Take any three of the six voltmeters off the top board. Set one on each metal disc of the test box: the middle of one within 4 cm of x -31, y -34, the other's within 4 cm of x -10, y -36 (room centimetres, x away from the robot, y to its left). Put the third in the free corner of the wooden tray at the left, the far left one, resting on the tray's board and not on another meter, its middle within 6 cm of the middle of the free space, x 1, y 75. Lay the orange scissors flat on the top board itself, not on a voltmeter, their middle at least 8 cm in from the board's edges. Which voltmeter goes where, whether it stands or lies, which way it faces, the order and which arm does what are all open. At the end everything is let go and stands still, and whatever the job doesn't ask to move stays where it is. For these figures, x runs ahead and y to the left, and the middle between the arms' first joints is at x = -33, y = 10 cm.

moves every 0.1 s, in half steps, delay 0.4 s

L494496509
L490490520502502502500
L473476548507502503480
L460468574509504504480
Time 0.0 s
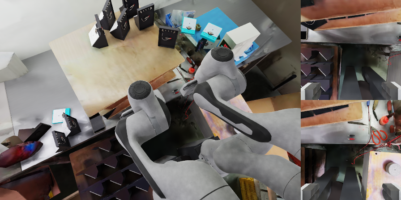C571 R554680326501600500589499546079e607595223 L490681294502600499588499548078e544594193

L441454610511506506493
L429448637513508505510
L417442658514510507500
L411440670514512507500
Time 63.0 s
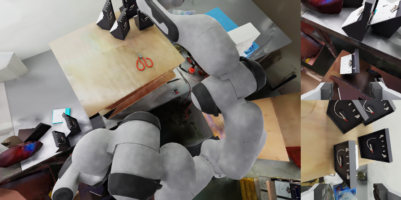C571 R496641427480589540460455580057e555613299 L393727230466591525558500582046e488605250

hold
hold
hold
hold
hold
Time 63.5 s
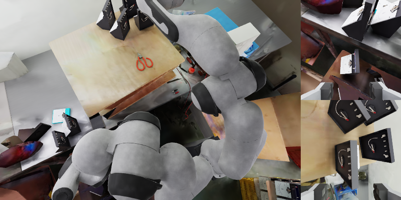C571 R496642427481590539460456580057e555613299 L393727230466591525558500582046e488605250

R492506500500498500500
R482512500
R467530507500494500500
R456546513500492500500
R457562527
R462574541
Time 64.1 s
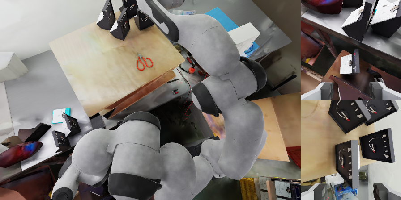C571 R496642427480590539459456580057e555612298 L393727230466591525558500582046e488605250

R471568549
R476560552506500501500
R484540540508500500477
R491524526508500500477
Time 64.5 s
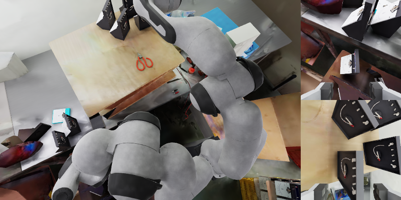C571 R491649425479591535456459580057e553615300 L393727230466591525558500582046e488605250

R501512504508502500488
R509510486506502501509
R518512468
R525512454
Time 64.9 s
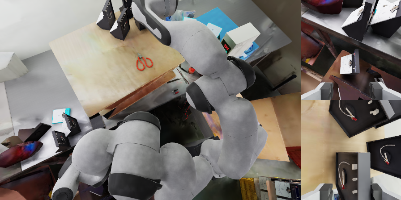C571 R489656428479591535456459580035e552618302 L393727230466591525558500582046e488605250

R531510451
R533510452
R528508466
R522506479
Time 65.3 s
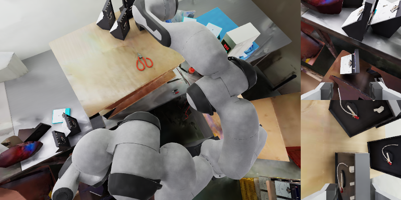C571 R490658427478590536457457579032e552616300 L393727230466591525558500582046e488605250

R516504490505500497467
R512502500507500496467
R509500504507502496482
R506498507507502496485
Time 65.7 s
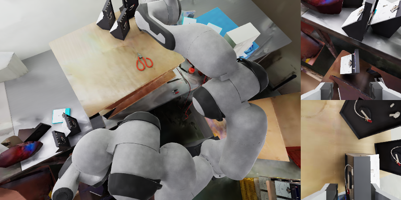C571 R492660421477591536457458580032e554610295 L393727230466591525558500582046e488605250

R506498509507502496485
R506498509505502497485
R504498507
R501498506
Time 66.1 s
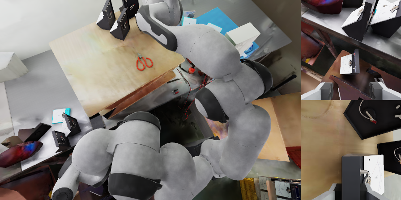C571 R493660419477591536456458579015e556608293 L393727230466591525558500582046e488605250

R499498504
hold
hold
R496500503
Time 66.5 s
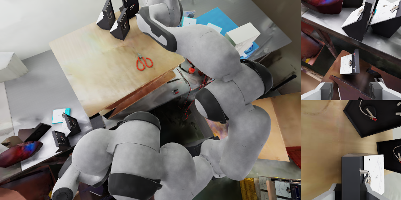C571 R494660420478590538456457578015e555608293 L393727230466591525558500582046e488605250

hold
hold
hold
hold
hold
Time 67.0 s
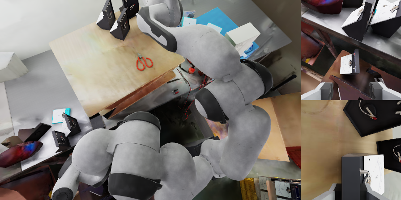C571 R494660420479590538456457579015e555608293 L393727230466591525558500582046e488605250

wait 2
R498494502
R500490500
R507476492
R513464485
R531450463495498497490
R549438441491496496490
R576438404477492488490
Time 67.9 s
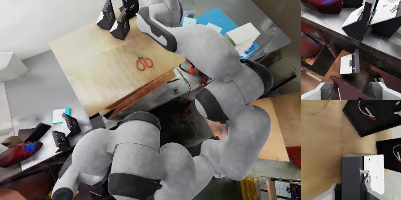C571 R494660420479590538456456579015e556608292 L393727230466591525558500582046e488605250

R599442375466490483490
R618452349454484477490
R629460334448480474490
R638472330450476476490
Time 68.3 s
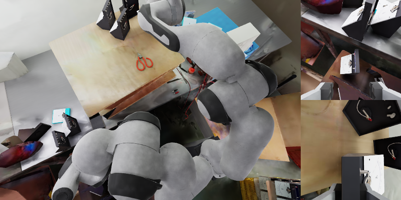C571 R497654418481590539455457578015e558605290 L393727230466591525558500582046e488605250

R643482333455472479490
R649494340466472485490
R653504343474470491490
R658512345483470497490
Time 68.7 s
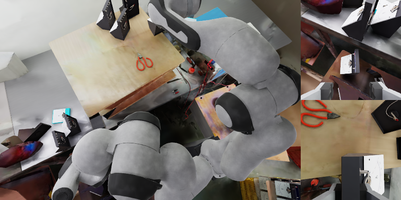C571 R513646401492598519448479583015e568597282 L393727230466591525558500582046e488605250

R661516342488470502490
R663518341491470506490
R663518343493470508490
R667524353494470509490e664528354
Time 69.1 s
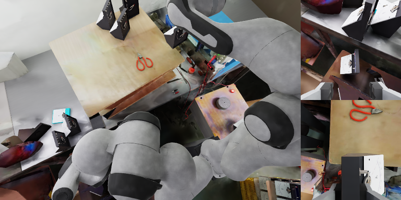C571 R534644384502600504439498579015e583591272 L393727230466591525558500582046e488605250

R668528363496472509490e645542353
R671536379497472507490
R670542393499474504490
R670546403499474504490
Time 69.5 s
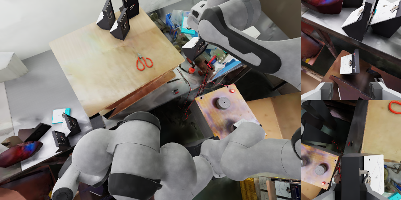C571 R558646367503600501432502573015e604589257 L393727230466591525558500582046e488605250

R670550413499476504490
R667554418499476504490
R663558421499478504490
R645574429499478504490
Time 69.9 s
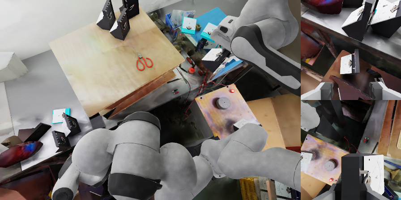C571 R584651355502600500426501567015e621595241 L393727230466591525558500582046e488605250

R628590437499480504490
R598620451499484504490
R574642462501486504490
R555664470500488502490
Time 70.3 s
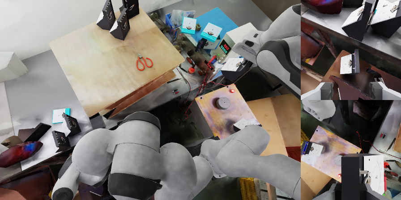C571 R611659346502600500421501561015e629602228 L393727230466591525558500582046e488605250

R544676476500490502490
R543682479500490500490
R543682483498492498490
R540672486495492497490
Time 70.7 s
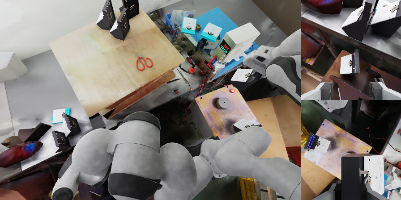C571 R629676341500600500419500558015e633606223 L393727230466591525558500582046e488605250

R539662490495492497490
R534646495495492495490e496466636
R530632496494492493490
R526614497494492491490
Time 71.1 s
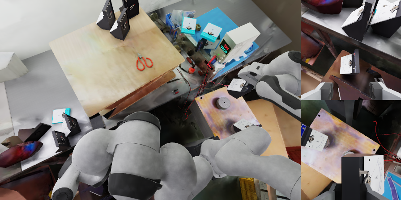C571 R636703338498600502418497558015e635605228 L393727230466591525558500582046e488605250

R523598501496494491490
R519584502496496493490
R513574503499498494490
R507562503
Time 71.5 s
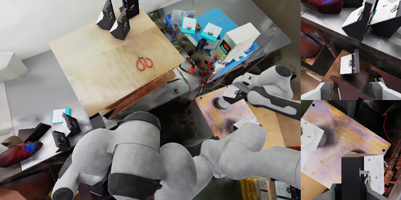C571 R639726337496600501417496556015e638603244 L393727230466591525558500582046e488605250

R500556502
R496546503
R495538503
R495528503
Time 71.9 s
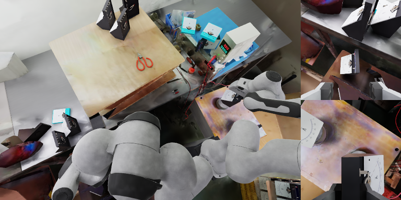C571 R642739337500600500416500555015e642605257 L393727230466591525558500582046e488605250

R495520503
R495512503
R494508501
R494506501
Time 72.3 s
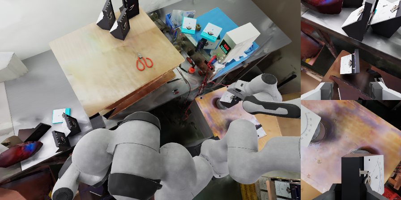C571 R643745337501600500416501555015e645609261 L393727230466591525558500582046e488605250

R494504499
R494504499
R494504499e511510494
R496504499
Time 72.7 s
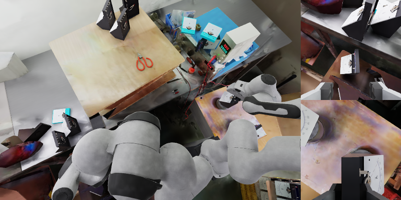C571 R643746337501600500416500555015e647610261 L393727230466591525558500582046e488605250

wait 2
R504500497
R505498497
R504498497
hold
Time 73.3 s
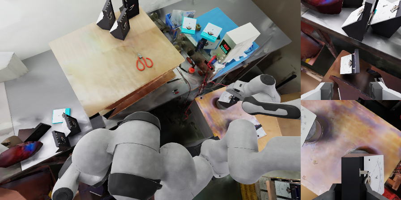C571 R642747338500600501416499555015e648611261 L393727230466591525558500582046e488605250

hold
hold
hold
hold
